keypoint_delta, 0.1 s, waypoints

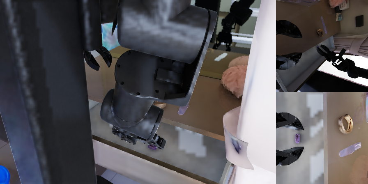R 49 553 679, 32 77 55, 86 0 -50, 51. L -137 383 941, 52 52 -67, -79 0 -61, 45. Camera 604, 0 47 88, 100 0 0

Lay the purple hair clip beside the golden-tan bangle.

R501508501504500498496500503 L500500500501500499501500499
